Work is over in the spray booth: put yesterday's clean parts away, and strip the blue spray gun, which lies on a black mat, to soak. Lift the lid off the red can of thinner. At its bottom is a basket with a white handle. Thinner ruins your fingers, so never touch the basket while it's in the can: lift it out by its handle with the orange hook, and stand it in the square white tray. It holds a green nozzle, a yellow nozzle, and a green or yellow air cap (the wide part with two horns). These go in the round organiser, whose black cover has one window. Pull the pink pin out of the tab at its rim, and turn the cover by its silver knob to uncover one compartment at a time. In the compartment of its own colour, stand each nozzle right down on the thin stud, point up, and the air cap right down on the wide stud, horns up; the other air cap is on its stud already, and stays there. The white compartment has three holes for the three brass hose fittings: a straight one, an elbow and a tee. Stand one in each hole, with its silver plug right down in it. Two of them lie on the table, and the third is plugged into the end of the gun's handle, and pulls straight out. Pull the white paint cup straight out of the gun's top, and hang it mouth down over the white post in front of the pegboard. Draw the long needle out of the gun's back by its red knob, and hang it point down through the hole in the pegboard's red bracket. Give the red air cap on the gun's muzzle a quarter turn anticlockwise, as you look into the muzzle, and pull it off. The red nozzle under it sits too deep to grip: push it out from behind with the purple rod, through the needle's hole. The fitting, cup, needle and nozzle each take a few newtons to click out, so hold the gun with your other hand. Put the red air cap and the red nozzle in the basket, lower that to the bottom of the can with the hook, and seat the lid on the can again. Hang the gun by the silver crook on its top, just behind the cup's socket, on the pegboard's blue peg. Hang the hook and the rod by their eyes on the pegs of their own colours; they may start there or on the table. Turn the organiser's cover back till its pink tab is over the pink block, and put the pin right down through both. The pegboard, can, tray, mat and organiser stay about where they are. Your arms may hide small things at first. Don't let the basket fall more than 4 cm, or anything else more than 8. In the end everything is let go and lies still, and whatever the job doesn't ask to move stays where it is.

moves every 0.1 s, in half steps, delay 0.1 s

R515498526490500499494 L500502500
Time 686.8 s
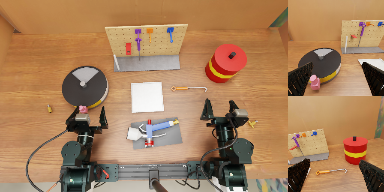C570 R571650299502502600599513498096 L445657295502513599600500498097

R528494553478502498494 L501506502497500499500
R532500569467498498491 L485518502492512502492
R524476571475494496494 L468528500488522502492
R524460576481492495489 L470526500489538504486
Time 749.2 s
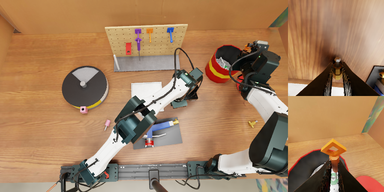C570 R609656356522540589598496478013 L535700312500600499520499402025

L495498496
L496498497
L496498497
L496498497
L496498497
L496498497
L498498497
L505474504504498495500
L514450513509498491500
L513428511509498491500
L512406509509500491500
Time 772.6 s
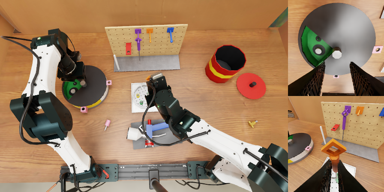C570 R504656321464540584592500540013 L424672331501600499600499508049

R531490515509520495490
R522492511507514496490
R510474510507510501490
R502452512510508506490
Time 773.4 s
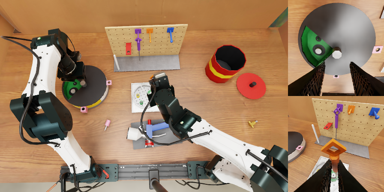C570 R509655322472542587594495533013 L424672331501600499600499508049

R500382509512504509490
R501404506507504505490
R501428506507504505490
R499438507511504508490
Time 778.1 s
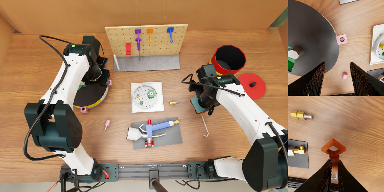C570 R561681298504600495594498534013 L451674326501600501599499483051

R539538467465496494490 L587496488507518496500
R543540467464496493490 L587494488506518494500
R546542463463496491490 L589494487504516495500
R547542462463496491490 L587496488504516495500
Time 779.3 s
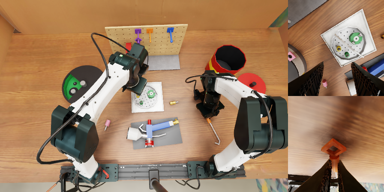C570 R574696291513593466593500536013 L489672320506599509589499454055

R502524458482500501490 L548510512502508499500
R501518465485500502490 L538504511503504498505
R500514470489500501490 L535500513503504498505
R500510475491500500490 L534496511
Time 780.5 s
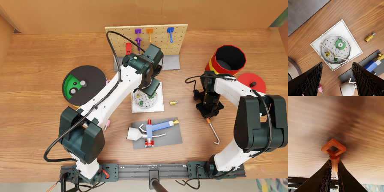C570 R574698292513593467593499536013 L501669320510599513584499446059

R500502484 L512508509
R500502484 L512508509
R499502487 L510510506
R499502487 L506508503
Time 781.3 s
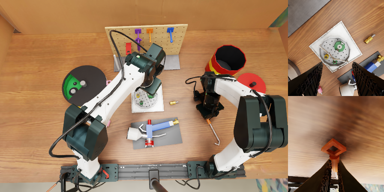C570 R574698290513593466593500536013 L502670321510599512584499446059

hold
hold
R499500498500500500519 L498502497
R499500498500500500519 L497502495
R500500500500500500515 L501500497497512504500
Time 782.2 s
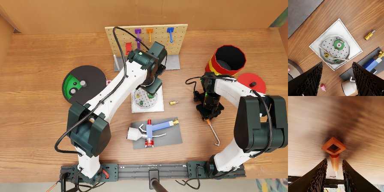C570 R574698290513593465593500536031 L503670321507599508579500438059

R498476529513498499500 L514532504493552508500
R494458533512498500500 L514540504493552508500
R491448533509498500500 L510540501492548507500
R490450535509498500500 L507534501494540506500
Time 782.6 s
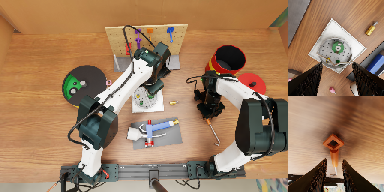C570 R574695291513594467593499536031 L505675322503600503563500423059

R488460532509498500500 L505524502496532505500
R489472525504498500500 L505522502497526502500
R489478518500500500500 L506520503498522501500
R491482517 L504520503498518501500
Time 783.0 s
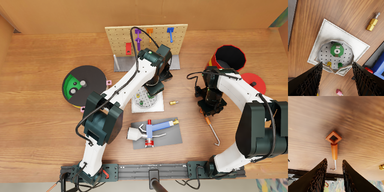C570 R573690293514594468593499537031 L506680322501600499552499414059

R490486515500500500500 L504520503499516503500
R491488512 L505518504501516502500
R489488513498500501500 L506518506501516502500
R490488515 L506518506500514500500
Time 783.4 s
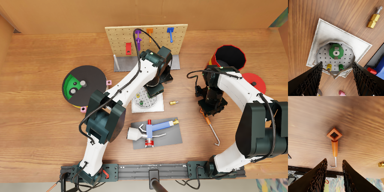C570 R573688292514593466593500537031 L506683321500600498546498411059

R491492517 L504514507500510500500
R490496515 L503508505502508499500
R492496514 L503502505502506499500
R492496514 L503502505
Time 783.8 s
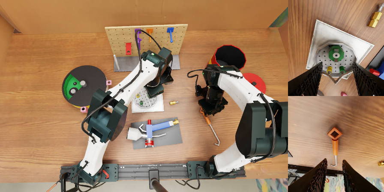C570 R573687293513593466593500537031 L506685322499600497543498410059

R492498514 L502502503
R492500511 L501502502
R496504505 L501504502
R498504501
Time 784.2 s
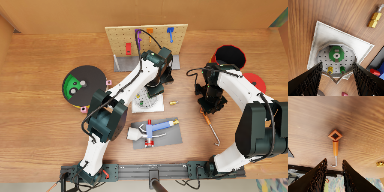C570 R572686294513594467593500537031 L507685322499600497542498409059

hold
hold
hold
hold
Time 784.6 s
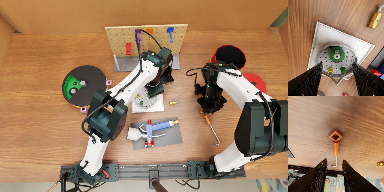C570 R572686294513593466593500537031 L507685322500600498541498409059

L493510492497500502500
L488518484494500506500
L488534482496500505494
L487548480496500505494
L487538480493500504500
L488532482495500503500
L490532487
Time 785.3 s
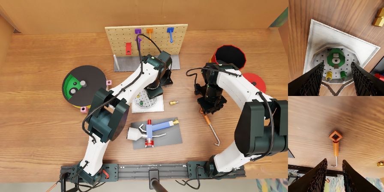C570 R572686294513593466593500537031 L507690322499600498541498409054

L487530485495498503500
L489526485495498503495
L489528485495498503495
L489526485493498504500
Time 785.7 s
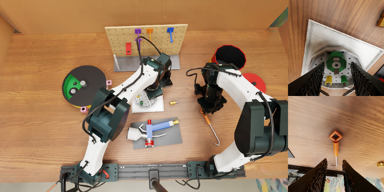C570 R572686294513593466593500537031 L507693322500600499541499409051

L491520489495498503500
L494510494
L497504499500498500500
L501502502
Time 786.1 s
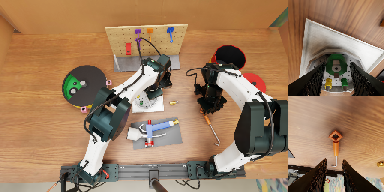C570 R572686294513593466593500537031 L507695322499600498541499409049

hold
hold
hold
hold
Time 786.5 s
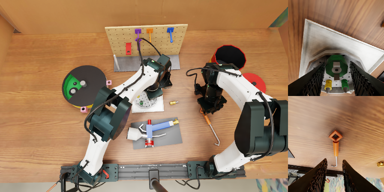C570 R572686294513593466593500537031 L507696322499600498541498409049

hold
hold
hold
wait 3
L498498501502500499460
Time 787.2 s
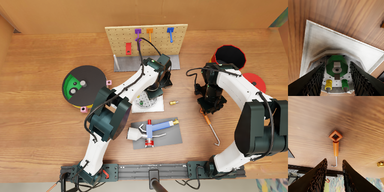C570 R572686294513593466593500537031 L507695322500600498541499409049

L500498500502500499460
L497500499500500500463
L497500499500500500463
L497498499500500500463
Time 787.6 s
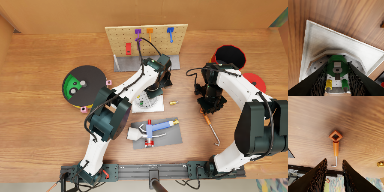C570 R572686294513593466593500537031 L507695322500600498541499409037

L501476511505500497490
L507454521511498491490
L506436519511498491490
L504418516509500492490
L505396513509500492490
L506380515513500490490
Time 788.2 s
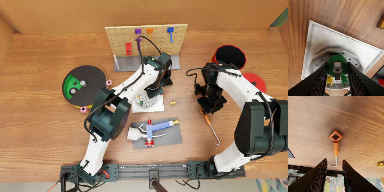C570 R572686294513593466593500537031 L507692322499600498541498409037

L506372515515500489490
L505370513515500489490
L478400501511490491490
L450428489508482493490
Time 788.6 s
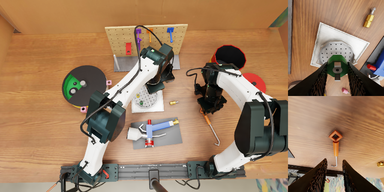C570 R572686294513593466593500537031 L507678322500600499541499409037

L424450474503472498490
L405462470502466499490
L406466475502464499490
L409464480505462497490
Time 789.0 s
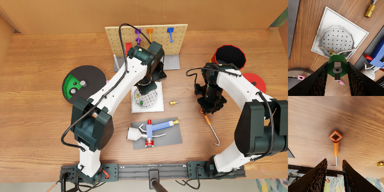C570 R572686294513593466593500537031 L496672318500600499552499415037

L408466483505462497490
L404470485505462497490
L408476487505462497490
L409480489503462498490
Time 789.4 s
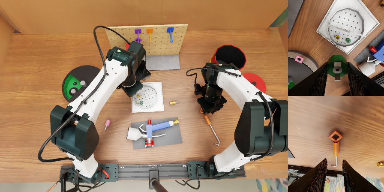C570 R572686294513593466593500537031 L482669316500600499568499427037

L410482486503462498490
L437484490503474498490
L438484491505474497490
L433486491506472499490
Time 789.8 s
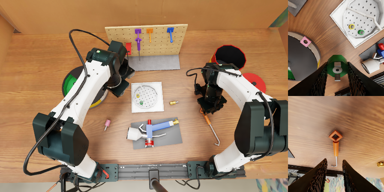C570 R572686294513593466593500537031 L469667315500600499580499440037

L415490492503466498490
L408490494504462500490
L419492495504468500490
L424504495500468500490
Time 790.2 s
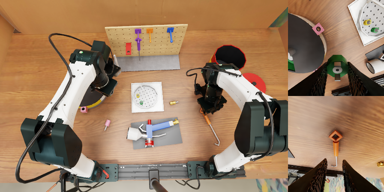C570 R572686294513593466593500537031 L457667315501600500589499455037

L425514496497470499490
L422506507502468499490
L419500515504468500490
L417504516504466500490
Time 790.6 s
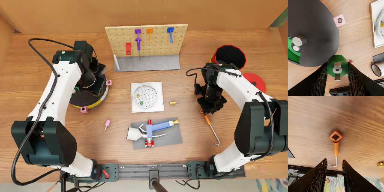C570 R572686294513593466593500537031 L444668316501600500595500470037

L415510520503464501490
L433508519503472501490
L432510522503472501490
L424510524504470500490
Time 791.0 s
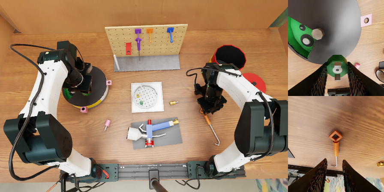C570 R572686294513593466593500537031 L432670318500600500599500487037

L414514527504466500490
L413518528503464501490
L415522532503466501490
L414524534503464501490
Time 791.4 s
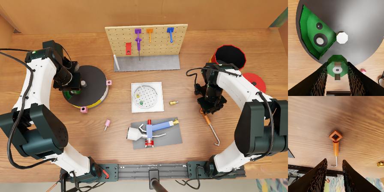C570 R572686294513593466593500537031 L420673321500600500600500504037

L439514523503474501490
L448522522503478501490
L453526526504480500490
L450532530504480500490
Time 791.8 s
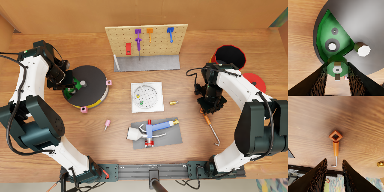C570 R572686294513593466593500537031 L411677325500600500598500517037

L461524517502484499490
L479522507502490499490
L491520505502496499490
L495524498
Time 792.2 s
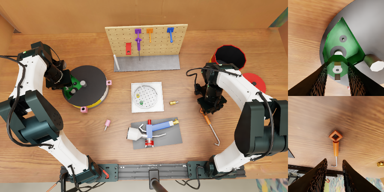C570 R572686294513593466593500537031 L406682327500600501597500524038

L499530489
L502536483494498497490
L504536482491498496490
L503534485493498495490
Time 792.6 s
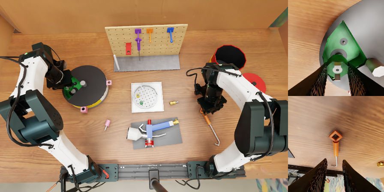C570 R572686294513593466593500537031 L406684328500600502597500524038

L503536485494498497490
L505532484494498497490
L503526485494498497490
L502520487494498497490
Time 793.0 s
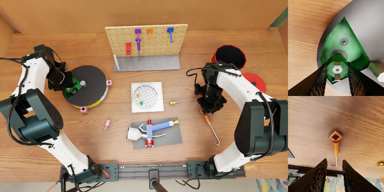C570 R572686294513593466593500537031 L406686327500600501597500524038

L502518487494498497490
L500518488
L500516488
L501514490
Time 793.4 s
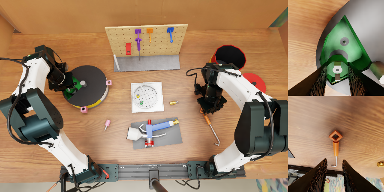C570 R572686294513593466593500537031 L406687327500600500597500524038

L500508491
L499504494
L500502496
L498502497
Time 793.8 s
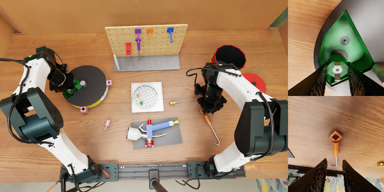C570 R572686294513593466593500537031 L407689326501600498597499524038

hold
hold
hold
hold
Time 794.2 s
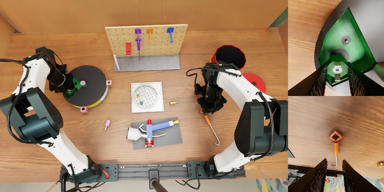C570 R572686294513593466593500537031 L406689326501600498597499525038

hold
L506500503500502500490
L512502505501504502490
L512502505
L509500504
L505496509
L505496509
L505496509
L505496509
L507496508
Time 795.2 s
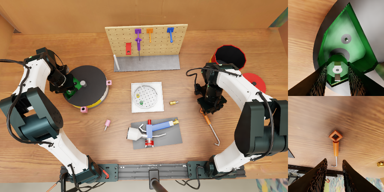C570 R572686294513593466593500537031 L406690325501600498597499525038

L506496506
L505496504
L501496502
L498496501
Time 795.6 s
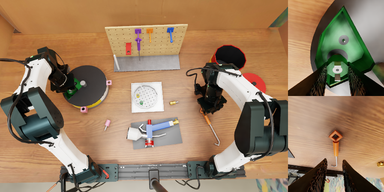C570 R572686294513593466593500537031 L407690326501600498597499524038

hold
L498496501
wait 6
L497502499499500498490
L496508497
L496510497497498499490
L497516495496500497490
L499522494494500497490
L499524494494500497490
L499524494494500497490
L499522494494500497490
L499520494494500497490
L499520494494500497490
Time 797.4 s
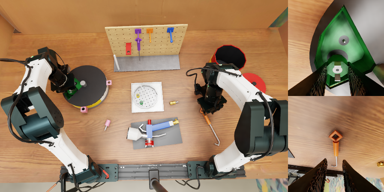C570 R572686294513593466593500537031 L407690326501600498597499524038

L500516496
L501510497
L500506496
hold
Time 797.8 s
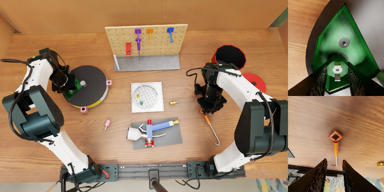C570 R572686294513593466593500537031 L407692326502600497597499524038

hold
hold
L501500497500500500514
L501502497500500500510
L501502497500500500509
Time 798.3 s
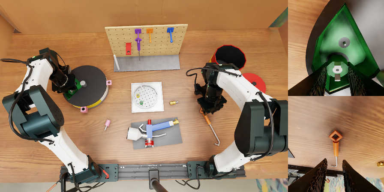C570 R572686294513593466593500537031 L408692326502600496597499524042

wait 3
L499488498503500501500
L499476498504500503500
L499462498506500503500
L497448499509500504500
L497430499515500506500
L498412501518500508500
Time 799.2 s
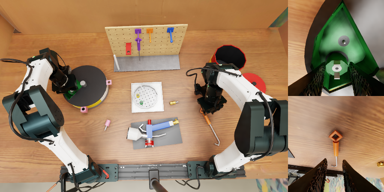C570 R572686294513593466593500537031 L408692325503600495597499524047

L497400504523500508500
L497396504524500510500
L525410500522510506500
L554422497518522504500
